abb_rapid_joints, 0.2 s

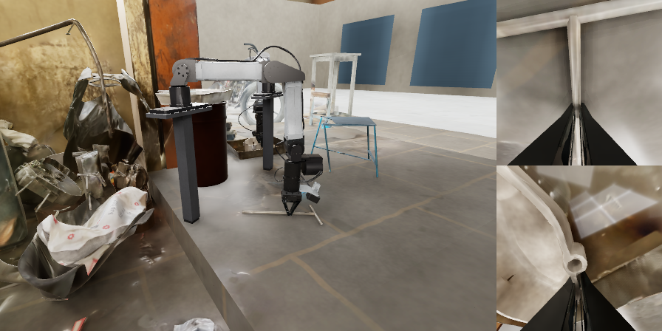R joints -55 170 70 9 0 24, 167 -556 56, -1 0 -100, -98 -19 1, 7. L joints -145 182 96 -5 0 9, -292 108 13, 2 1 -100, -43 90 0, 10. Camera -615 963 495, 47 -82 -32, -87 -50 -2
T_ROB_R: MoveAbsJ [-55.5,169.8,70.4,8.9,0.3,23.6], vmax, fine, tool0;
T_ROB_R: g_MoveTo 7.2;
T_ROB_L: MoveAbsJ [-145.5,181.8,95.7,-5.4,-0.1,8.9], vmax, fine, tool0;
T_ROB_L: g_MoveTo 10.4;

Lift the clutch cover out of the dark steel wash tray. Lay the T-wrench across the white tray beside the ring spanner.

T_ROB_R: g_MoveTo 0.0;
T_ROB_L: MoveAbsJ [-144.4,173.2,86.9,-4.8,-0.2,7.5], vmax, fine, tool0;
T_ROB_L: g_MoveTo 0.0;
